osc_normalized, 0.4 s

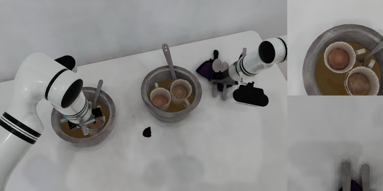R 489 -308 33, 33 5 -94, 33 93 16, 21. L 414 133 142, 20 -1 -98, 16 -99 4, 24. Camera 118 62 801, 45 -13 -88, -27 -96 0

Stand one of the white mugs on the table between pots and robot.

[-0.018, -0.002, 0.051, 0.004, 0.003, -0.006, 0.35, 0.028, 0.027, -0.046, 0.000, 0.000, 0.000, 0.23]
